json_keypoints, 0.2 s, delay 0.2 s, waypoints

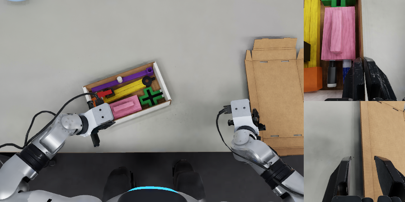R 297 -268 53, 71 -28 -64, 4 -90 44, 30. L 257 128 48, 25 -60 -76, -93 -38 -1, 2. Camera 60 6 938, 28 1 -96, 3 -100 0
{"right": {"points": [211.2, -233.9, 130.1, 295.7, -245.2, 41.9, 297.9, -290.4, 64.2]}, "left": {"points": [226.1, 199.3, 138.9, 246.2, 123.5, 47.4, 266.9, 132.0, 47.7]}}

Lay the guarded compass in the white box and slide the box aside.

{"right": {"points": [212.1, -233.4, 130.0, 296.7, -245.0, 42.1, 298.8, -289.4, 64.0]}, "left": {"points": [216.7, 226.7, 139.5, 260.1, 162.4, 47.4, 275.2, 175.4, 47.6]}}
